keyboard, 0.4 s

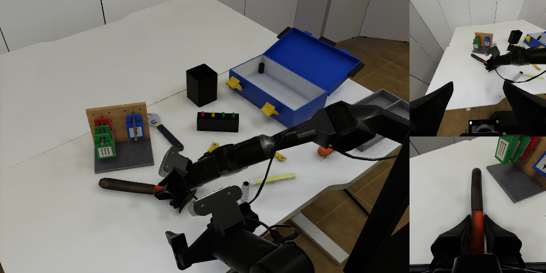R -110 789 643, -74 65 13, 18 0 98, 24. L -11 575 394, -49 53 69, 84 7 55, 100. Camera 803, 0 68 73, 100 0 0

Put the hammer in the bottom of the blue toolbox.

R> d4 r57 w1 j1 x24
